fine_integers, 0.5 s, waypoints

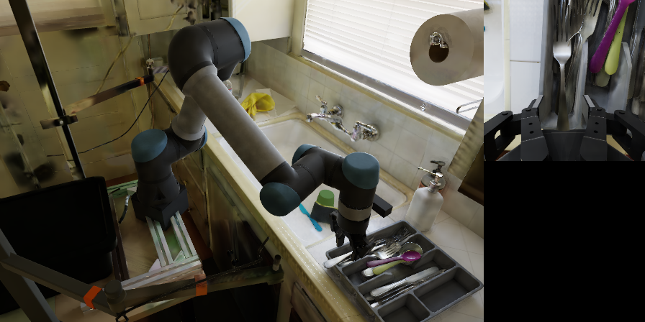R -6 -664 254, 10 -7 -99, -54 -84 0, 45. Camera -634 -672 942, 72 38 -58, 46 -89 0
-605,-66377,25428,29778,-8638,1807,4515

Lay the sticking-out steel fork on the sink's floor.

-295,-66478,23498,29766,-8631,1807,1773
